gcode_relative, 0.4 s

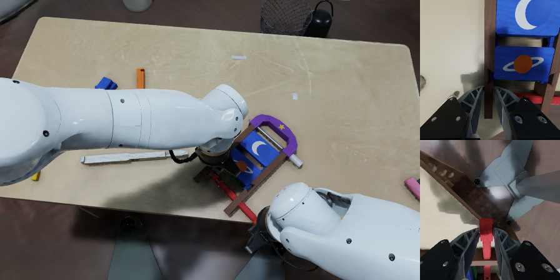R 313 -157 27, 9 14 -99, -79 61 1, 22. L 434 -24 25, 0 1 -100, -57 -82 -1, 16. Camera 181 -62 745, 41 7 -91, 17 -99 0

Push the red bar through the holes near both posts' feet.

T1 G91 G1 X2.8 Y2.8 Z-1.1 A-0.1 B-0.4 C0.5 S0.0
T2 G91 G1 X0.0 Y0.0 Z0.0 A0.0 B0.0 C0.0 S0.0
